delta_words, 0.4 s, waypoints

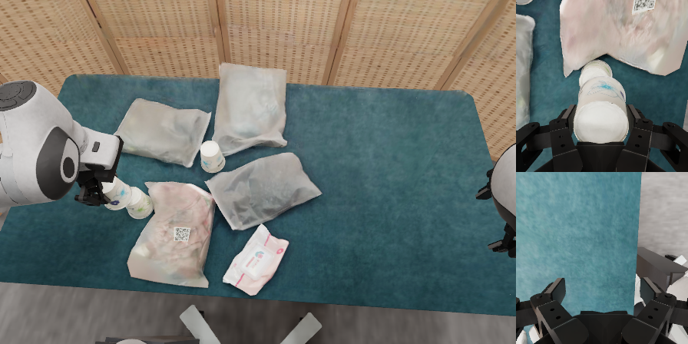R 405 546 177, 0 100 0, -7 0 -100, 85. L -350 691 306, 0 100 1, -6 1 -100, 56. Camera 859, 0 89 45, 100 0 0

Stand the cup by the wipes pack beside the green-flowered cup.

R right 0 L left 64 down 42 away 16 tipaway 0 close 1
